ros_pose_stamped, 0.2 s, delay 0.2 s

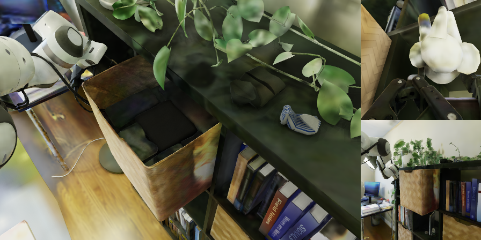R 640 372 111, 46 -36 -81, 50 86 -10, 55. Camera 305 -297 778, 43 49 -76, 75 -66 0
pose: {position: {x: 0.6403, y: 0.3724, z: 0.1113}, orientation: {x: 0.234, y: 0.922, z: -0.124, w: 0.284}}
gripper: {position: 0.0548}

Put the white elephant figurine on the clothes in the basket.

pose: {position: {x: 0.5751, y: 0.3920, z: 0.1624}, orientation: {x: 0.240, y: 0.920, z: -0.125, w: 0.282}}
gripper: {position: 0.0150}
